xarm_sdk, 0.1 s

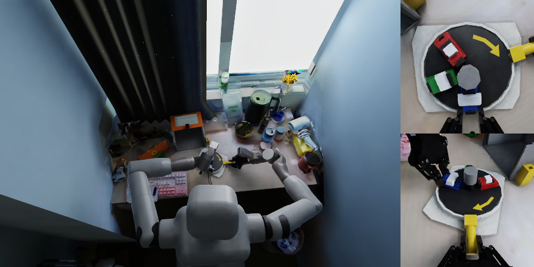R 429 -162 20, 13 80 -58, 99 -16 0, 16. L 389 -15 35, 20 -12 -97, -47 -88 1, 23. Camera -105 27 1335, 50 -1 -87, -5 -100 -2
right.set_servo_cartesian([429.0, -161.7, 20.3, 179.9, -54.3, 81.1])
right.set_gripper_position(191)
left.set_servo_cartesian([388.8, -15.1, 35.4, 179.1, -13.4, -27.8])
left.set_gripper_position(276)

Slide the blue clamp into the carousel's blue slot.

right.set_servo_cartesian([429.2, -161.8, 20.3, 179.9, -54.4, 81.2])
right.set_gripper_position(0)
left.set_servo_cartesian([391.1, -16.8, 35.4, 178.9, -13.5, -27.7])
left.set_gripper_position(151)
